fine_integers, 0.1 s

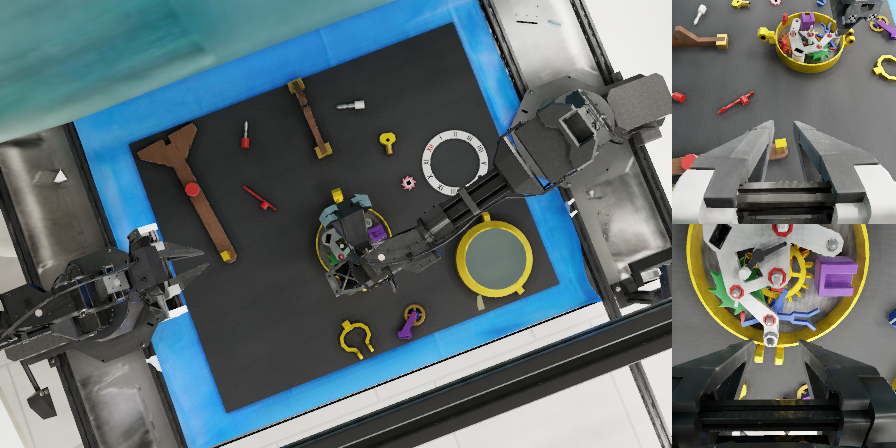R -107 -13 76, 1 2 -100, 10 -99 -2, 34. L 2 248 202, 0 -82 -58, -100 -1 1, 15. Camera -108 43 1361, 7 -2 -100, -35 -94 0
-10717,-1321,7623,-31167,-1540,-204,3374,196,24804,20239,16585,-16331,8466,1528

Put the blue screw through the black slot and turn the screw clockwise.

-10941,-2792,9488,-30231,-6898,-439,3486,179,24801,20248,16586,-16324,8473,1621
